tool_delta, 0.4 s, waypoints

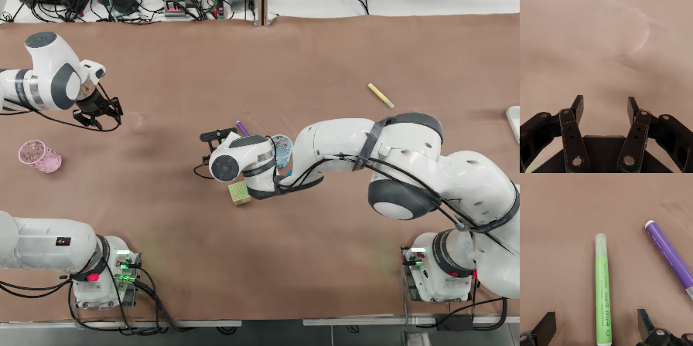R -135 1026 452, -12 86 49, 97 0 24, 85. L -507 907 511, 2 100 -9, 92 2 39, 56. Camera 1038, -1 94 35, 100 1 0

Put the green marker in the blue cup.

R500507493500500500501 L516423495499504503501
